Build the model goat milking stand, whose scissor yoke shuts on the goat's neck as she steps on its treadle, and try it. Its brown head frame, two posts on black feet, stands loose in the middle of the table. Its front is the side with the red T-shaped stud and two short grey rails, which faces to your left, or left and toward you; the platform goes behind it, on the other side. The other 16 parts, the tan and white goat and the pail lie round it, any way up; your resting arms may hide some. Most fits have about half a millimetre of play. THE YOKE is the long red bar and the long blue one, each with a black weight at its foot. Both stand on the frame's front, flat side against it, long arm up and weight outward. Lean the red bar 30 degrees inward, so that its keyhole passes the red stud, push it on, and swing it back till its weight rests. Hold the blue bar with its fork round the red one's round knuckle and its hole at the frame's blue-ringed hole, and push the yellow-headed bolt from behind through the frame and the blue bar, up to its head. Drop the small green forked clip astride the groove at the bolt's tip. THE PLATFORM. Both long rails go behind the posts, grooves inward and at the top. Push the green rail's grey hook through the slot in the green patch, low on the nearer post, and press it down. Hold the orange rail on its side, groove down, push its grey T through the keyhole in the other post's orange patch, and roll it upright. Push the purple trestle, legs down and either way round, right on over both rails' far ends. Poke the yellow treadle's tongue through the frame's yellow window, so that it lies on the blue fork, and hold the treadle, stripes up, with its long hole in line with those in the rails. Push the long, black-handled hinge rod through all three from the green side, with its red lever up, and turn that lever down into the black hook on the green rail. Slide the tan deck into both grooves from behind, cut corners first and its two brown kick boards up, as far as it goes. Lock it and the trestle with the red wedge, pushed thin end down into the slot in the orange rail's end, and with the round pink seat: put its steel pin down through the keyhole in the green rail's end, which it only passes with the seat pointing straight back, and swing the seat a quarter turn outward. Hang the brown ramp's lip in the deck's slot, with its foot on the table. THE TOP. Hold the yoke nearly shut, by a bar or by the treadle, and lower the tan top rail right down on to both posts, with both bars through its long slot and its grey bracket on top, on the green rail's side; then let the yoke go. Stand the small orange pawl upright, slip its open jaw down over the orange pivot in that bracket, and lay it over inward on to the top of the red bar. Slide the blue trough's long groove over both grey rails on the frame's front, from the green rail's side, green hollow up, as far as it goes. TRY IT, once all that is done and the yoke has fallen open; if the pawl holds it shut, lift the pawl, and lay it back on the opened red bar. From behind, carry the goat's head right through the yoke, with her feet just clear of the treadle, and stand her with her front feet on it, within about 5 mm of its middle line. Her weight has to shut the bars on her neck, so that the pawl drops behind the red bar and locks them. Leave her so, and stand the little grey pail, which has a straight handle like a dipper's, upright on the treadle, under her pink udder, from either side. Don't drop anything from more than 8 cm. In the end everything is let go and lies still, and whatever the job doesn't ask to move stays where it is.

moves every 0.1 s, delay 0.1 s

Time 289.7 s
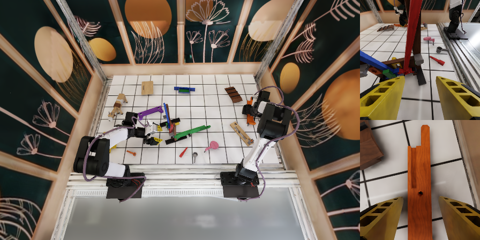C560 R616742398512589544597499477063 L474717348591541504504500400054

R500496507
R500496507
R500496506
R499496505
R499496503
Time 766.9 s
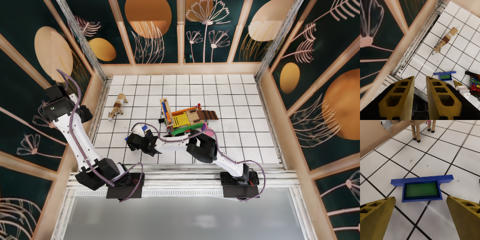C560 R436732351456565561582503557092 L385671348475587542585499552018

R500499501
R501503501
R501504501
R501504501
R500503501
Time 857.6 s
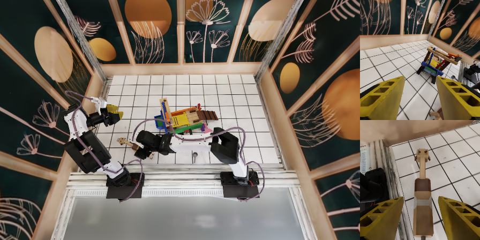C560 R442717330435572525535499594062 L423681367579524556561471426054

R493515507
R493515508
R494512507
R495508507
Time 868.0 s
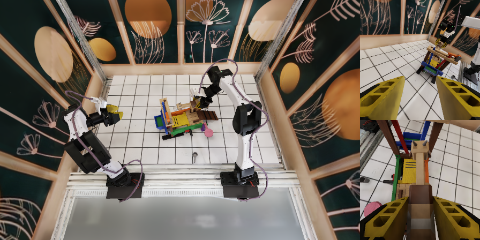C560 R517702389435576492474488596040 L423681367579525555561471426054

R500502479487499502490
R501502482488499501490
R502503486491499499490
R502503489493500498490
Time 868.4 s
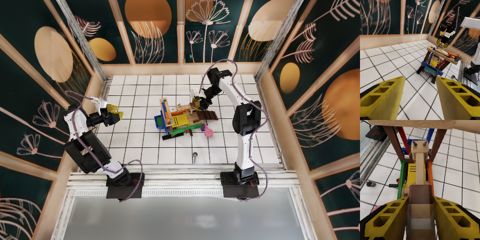C560 R516702386433573486474495596040 L423681367579525555561471426054

R503500493497500499490
R502499497
R501499498
R500498499
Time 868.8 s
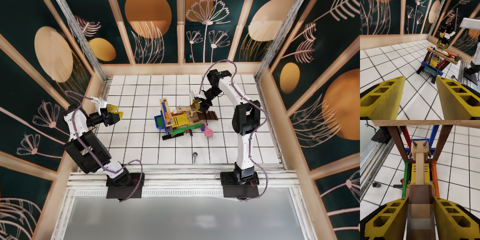C560 R517703383433572482474500596040 L423681367579525555561471426054

R501498500
R501497500
R501497501
R500497500
R500497500
R500497500
R500496501
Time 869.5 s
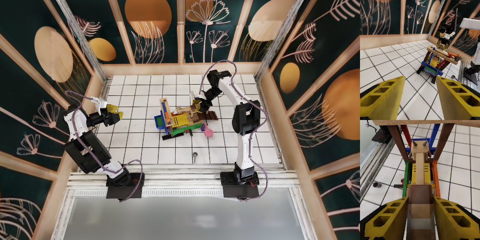C560 R517704383434572482474500596040 L423681367579525555561471426054

R500496501
R495498503502501501490
R490499505503502501490
R486501504503503501490
R481502502504503502490
R477500500504502502490
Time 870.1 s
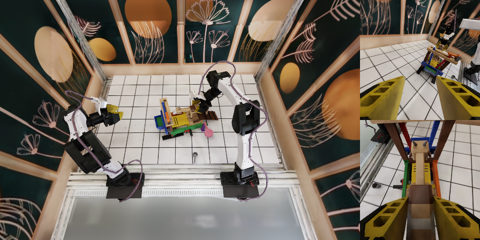C560 R516705383434572481475502597040 L423681367579525555561471426054

R476497500505502502490
R476494502505502502490
R477494501505502502490
R480494501504501502490
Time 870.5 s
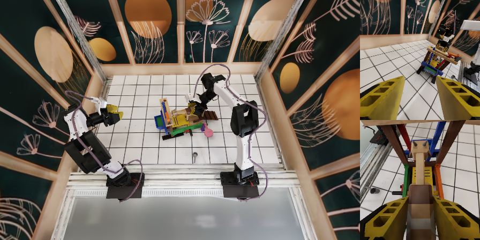C560 R510707380434572481474502597040 L423681367579525555561471426054

R482495500504500501490
R487494503504500501490
R491494505505501501490
R494494507505502502490
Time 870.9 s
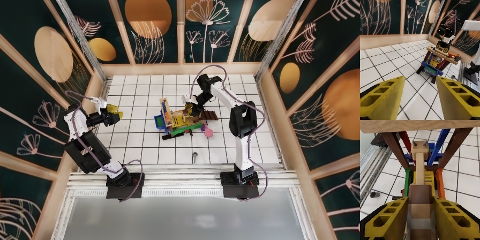C560 R506707378434572479473503596040 L423681367579525555561471426054

R495494508505502502490
R495494507505501501490
R495493507505501502490
R496493506505501501490
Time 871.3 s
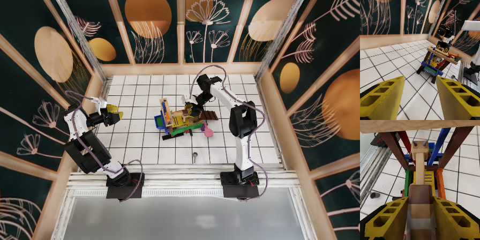C560 R505708378434572480474503596040 L423681367579525555561471426054

R497494505504501501490
R498496503
R499500502
R500502502
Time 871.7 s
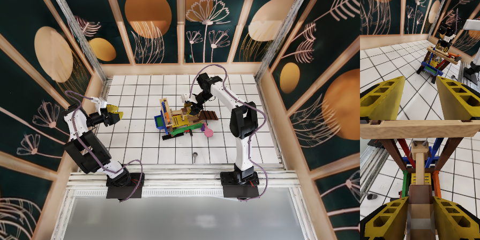C560 R504705379432572483475499597040 L423681367579525555561471426054

R500502501
R501502501
R501502501
R501502501
R501502501
hold
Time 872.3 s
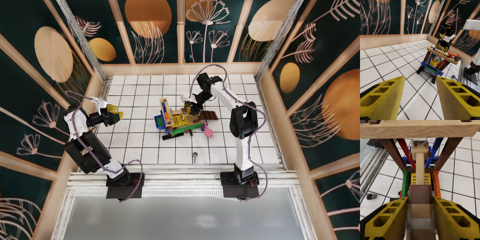C560 R504706379433572483475499597040 L423681367579525555561471426054

R499503501
R497504502
R497506501
R496507500
R497507500
R498507499
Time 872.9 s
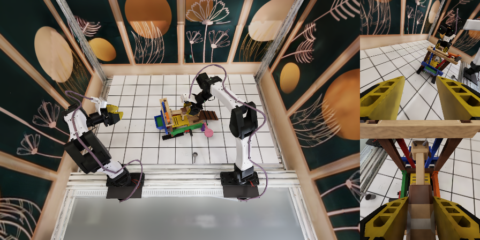C560 R504706380433572484475498597040 L423681367579525555561471426054

R500507499
R500508499
R500508498
R500508498
R501507498
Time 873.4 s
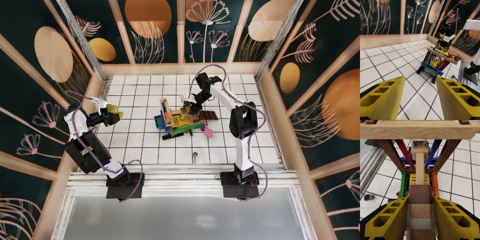C560 R503705380432572484475497597040 L423681367579525555561471426054

R501505499
R500504499
R500503500
R500503500
R500502500
R500503500
R500502500
R500502500
R500502500
R500502500
R500502500
R500502500
R500502500
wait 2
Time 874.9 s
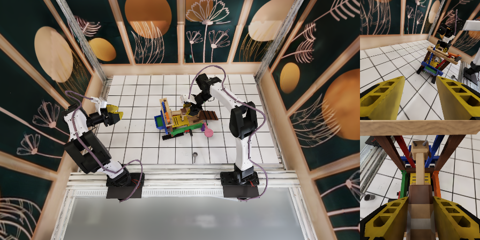C560 R504707380433572484475499597040 L423681367579525555561471426054

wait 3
R496499500
R493499499500501500490
R489499498
R486499498
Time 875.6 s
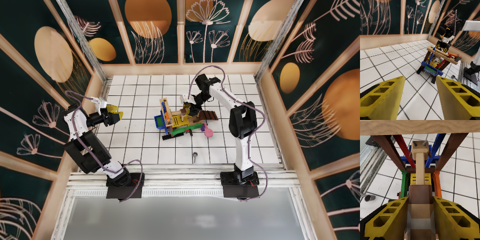C560 R503707379433572483475500597040 L423681367579525555561471426054

R485499499
R485499500
R485500501
R484500501
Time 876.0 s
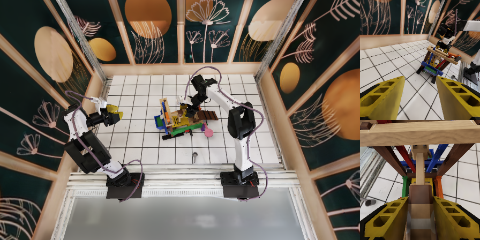C560 R498707377433572482475501597040 L423681367579525555561471426054

R484500501
R485500501
R487500502
R489500502
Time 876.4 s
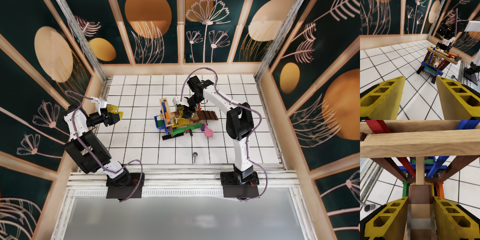C560 R494708375434572481474501597040 L423681367579525555561471426054

R492500503
R495500504
R498500504
R499501505
